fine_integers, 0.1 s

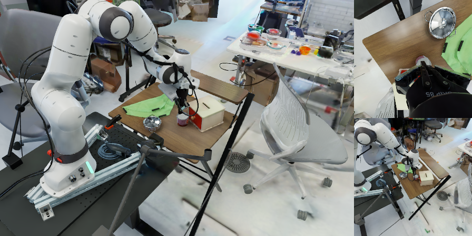R 562 -100 103, -1 1 -100, 34 94 1, 2. Camera -321 -773 975, 61 48 -64, 62 -79 0
56218,-9957,10262,-5424,-30856,-180,228

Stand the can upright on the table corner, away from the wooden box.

56641,-9611,10178,-6057,-31586,242,4372
